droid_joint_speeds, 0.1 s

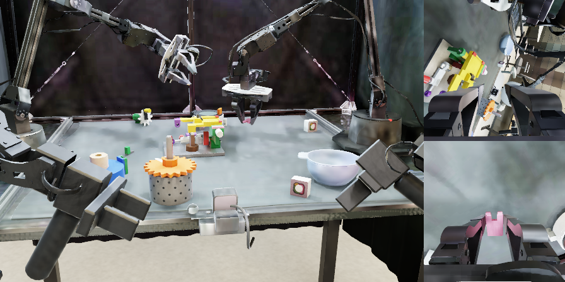R joints -24 13 21 -14 58 112, 184 -150 56, 19 -12 -98, 61 79 2, 23. L joints 42 23 -4 -62 85 11, 148 25 191, -71 -53 -47, -29 -38 88, 28. Camera -1022 106 369, 95 -11 -30, -12 -99 0

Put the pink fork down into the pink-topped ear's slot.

[0.09, -0.36, 0.42, -0.21, -0.28, -0.32, 1.00, 0.00, 0.00, 0.00, 0.00, 0.00, 0.00, 0.54]
